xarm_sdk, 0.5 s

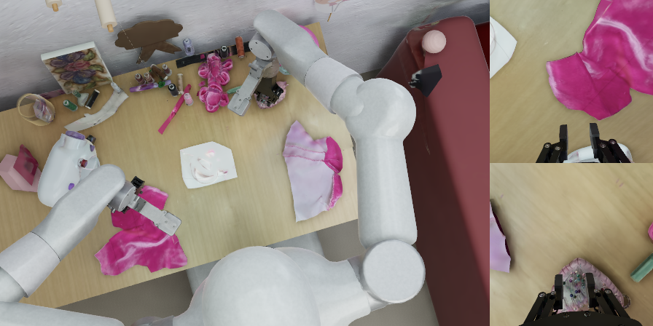R 465 -157 60, -29 11 -95, 73 66 -15, 24. L 313 228 125, 0 0 -100, -66 75 0, 24. Camera 149 -8 1484, 12 -3 -99, -30 -95 0
right.set_servo_cartesian([464.8, -157.4, 60.0, -170.9, -15.9, 129.7])
right.set_gripper_position(291)
left.set_servo_cartesian([313.4, 227.8, 125.1, -179.9, 0.1, -138.9])
left.set_gripper_position(293)

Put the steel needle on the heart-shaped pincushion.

right.set_servo_cartesian([451.6, -174.9, 130.7, -171.9, -15.7, 129.9])
right.set_gripper_position(599)
left.set_servo_cartesian([313.4, 227.9, 125.1, -179.9, 0.1, -138.9])
left.set_gripper_position(294)
